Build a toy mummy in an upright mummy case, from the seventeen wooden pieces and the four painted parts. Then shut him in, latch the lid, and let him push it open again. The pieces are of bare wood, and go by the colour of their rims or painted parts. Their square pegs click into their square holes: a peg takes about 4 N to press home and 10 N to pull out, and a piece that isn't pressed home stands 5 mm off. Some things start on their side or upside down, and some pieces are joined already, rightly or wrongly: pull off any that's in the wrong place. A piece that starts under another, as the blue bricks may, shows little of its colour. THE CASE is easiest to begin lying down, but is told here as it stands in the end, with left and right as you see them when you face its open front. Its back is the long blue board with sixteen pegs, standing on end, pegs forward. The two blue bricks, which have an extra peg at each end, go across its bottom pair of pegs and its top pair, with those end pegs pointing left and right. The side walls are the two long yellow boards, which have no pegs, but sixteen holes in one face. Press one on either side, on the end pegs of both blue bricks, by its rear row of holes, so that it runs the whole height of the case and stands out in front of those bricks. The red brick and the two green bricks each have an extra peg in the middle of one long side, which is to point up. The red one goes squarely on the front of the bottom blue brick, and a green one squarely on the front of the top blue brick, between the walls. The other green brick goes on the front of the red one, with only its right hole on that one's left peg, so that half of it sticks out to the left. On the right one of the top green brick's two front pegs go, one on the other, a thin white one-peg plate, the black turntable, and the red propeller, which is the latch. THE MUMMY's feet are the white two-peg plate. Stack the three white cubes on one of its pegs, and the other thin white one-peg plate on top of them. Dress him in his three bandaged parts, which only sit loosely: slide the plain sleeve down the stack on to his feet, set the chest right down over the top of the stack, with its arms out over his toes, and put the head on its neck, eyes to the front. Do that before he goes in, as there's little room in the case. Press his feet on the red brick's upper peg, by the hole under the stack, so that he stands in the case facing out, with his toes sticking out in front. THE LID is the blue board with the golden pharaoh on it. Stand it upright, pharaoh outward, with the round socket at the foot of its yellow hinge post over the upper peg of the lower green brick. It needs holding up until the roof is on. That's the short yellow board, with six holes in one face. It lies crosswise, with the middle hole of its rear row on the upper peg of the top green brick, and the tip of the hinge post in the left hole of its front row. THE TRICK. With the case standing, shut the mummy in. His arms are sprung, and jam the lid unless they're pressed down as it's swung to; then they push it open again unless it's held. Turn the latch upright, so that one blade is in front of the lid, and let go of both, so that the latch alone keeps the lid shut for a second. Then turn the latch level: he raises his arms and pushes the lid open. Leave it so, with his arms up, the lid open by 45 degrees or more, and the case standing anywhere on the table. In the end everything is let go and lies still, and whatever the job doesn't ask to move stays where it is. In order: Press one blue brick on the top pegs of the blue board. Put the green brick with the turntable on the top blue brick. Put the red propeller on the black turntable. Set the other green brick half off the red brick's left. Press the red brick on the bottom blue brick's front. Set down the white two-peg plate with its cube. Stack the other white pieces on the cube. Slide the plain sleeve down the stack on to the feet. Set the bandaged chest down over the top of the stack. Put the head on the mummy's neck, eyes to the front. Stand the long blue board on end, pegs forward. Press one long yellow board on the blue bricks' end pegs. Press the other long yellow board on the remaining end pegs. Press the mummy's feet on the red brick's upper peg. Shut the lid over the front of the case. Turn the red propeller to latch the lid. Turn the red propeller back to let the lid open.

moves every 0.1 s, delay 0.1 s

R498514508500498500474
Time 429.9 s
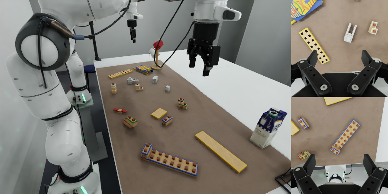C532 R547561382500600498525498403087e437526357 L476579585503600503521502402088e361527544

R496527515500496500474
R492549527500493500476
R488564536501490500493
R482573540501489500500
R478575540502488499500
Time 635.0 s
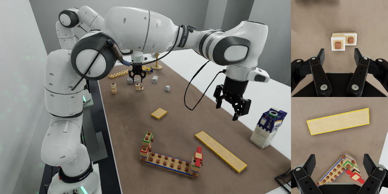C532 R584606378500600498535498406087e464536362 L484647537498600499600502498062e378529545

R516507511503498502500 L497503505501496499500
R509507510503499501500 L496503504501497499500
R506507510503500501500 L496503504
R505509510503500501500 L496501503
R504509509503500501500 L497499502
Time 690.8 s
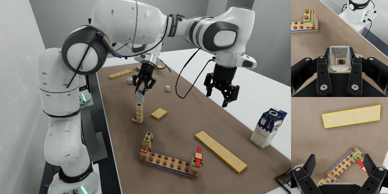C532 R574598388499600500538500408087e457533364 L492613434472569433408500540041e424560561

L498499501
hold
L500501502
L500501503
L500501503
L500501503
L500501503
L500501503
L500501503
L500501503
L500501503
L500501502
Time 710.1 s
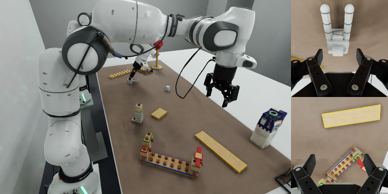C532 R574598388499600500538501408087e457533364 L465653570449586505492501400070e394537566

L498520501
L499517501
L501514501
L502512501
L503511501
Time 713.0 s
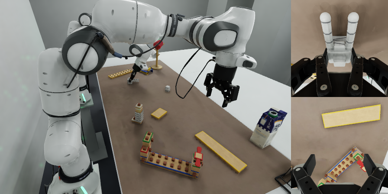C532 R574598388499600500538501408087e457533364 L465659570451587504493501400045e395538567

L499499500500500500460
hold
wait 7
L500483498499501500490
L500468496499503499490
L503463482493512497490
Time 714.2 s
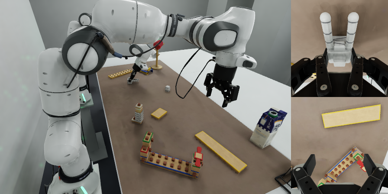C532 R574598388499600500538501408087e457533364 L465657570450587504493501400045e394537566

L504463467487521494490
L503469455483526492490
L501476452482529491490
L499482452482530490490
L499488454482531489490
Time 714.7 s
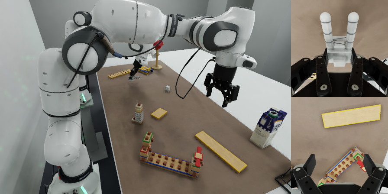C532 R574598388499600500538501408087e457533364 L470646556458591502462485409045e390534559

L499490455484531488490
L500490456485531488490
L500490456486531488490
L501490456487532487490
L502490456488532487490
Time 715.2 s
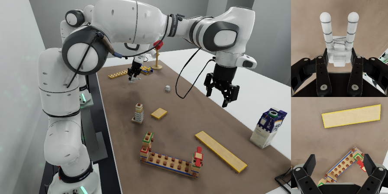C532 R574598388499600500538501408087e457533364 L472642540469595498430475433045e384531550

L502490457489532486490
L503490457490532486490
L503490458490533486490
L504490458491533486490
L504491458492533485490
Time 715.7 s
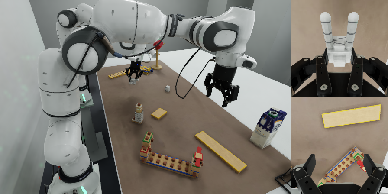C532 R574598388499600500538501408087e457533364 L476637520482598494405481477045e377529541

L504491458493533485490
L504491458494533485490
L504491458495533485490
L505490458495532484490
L505490459496532484490
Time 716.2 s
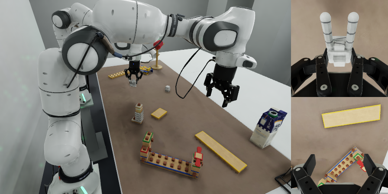C532 R574598388499600500538501408087e457533364 L478633504493599491402495517045e372529537

L505491459497533484490
L505491460498533484490
L506491459498533484490
L506490460499533484490
L507489460500533484490
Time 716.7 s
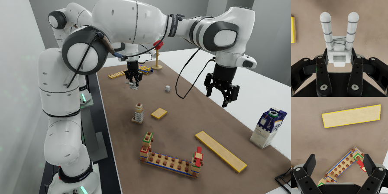C532 R574598388499600500538501408087e457533364 L482628485508599487422514561045e370528534

L508489460502532484490
L509489460503532484490
L511489460504533483490
L512489458505534483490
L514489457505534484490
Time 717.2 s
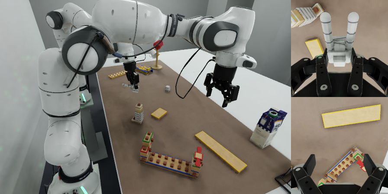C532 R574598388499600500538501408087e457533364 L483624470520597485453523585045e369529533

L514490455505534485490
L515491453506533485490
L516492452506533486490
L515492450506533486490
L515492449506534486490
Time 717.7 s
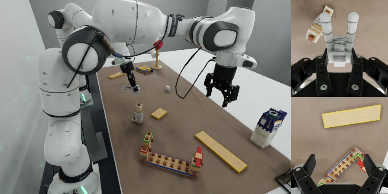C532 R574598388499600500538501408087e457533364 L486619455534593486496517599045e373529534

L515493448507534487490
L514494448508533487490
L512506458506525491490
L510518470503518494490
L508519484501511498490
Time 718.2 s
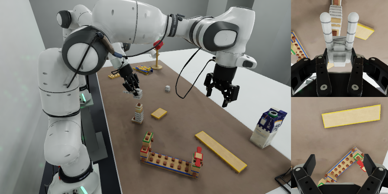C532 R574598388499600500538501408087e457533364 L490617438545588483536500593045e386532537

L507514491499506499490
L506506494498503500490
L505500495498502499490
L504498495
L504498496
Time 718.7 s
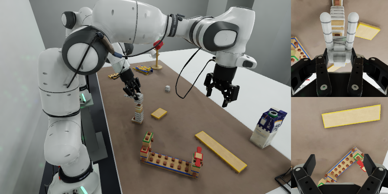C532 R574598388499600500538501408087e457533364 L490621436544588481540500592045e391534537

L503499497
L502501498
L501501499
L501502499
hold
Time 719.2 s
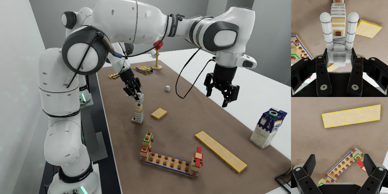C532 R574598388499600500538501408087e457533364 L491620436544587480541501591045e391534537

hold
hold
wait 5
L499503500
L498506499
L497509499
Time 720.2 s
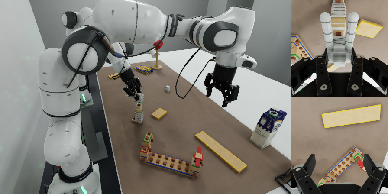C532 R574598388499600500538501408087e457533364 L491621435544587479541501591045e392534538

L497511499
L496512499
L497510499
L497509500
L497508500
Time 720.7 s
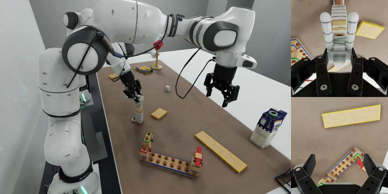C532 R574598388499600500538501408087e457533364 L491624435544588479543500590045e394535537

L497506501
L497504501498498500490
L497503502498498500490
L497503502
L496503503
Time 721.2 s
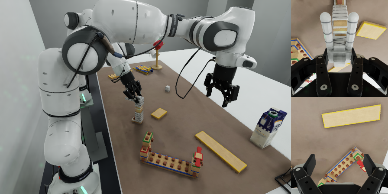C532 R574598388499600500538501408087e457533364 L491625434544587478544500590045e395536537

L497502503
L498501504
L499499504
L500498504
L500497503
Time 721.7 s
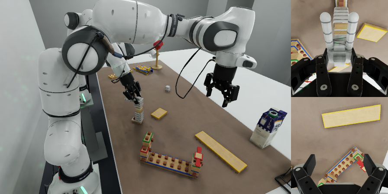C532 R574598388499600500538501408087e457533364 L491626434543587478542502591045e395535538

L499497502
L498497501
L498497501
L498497502
L499498502
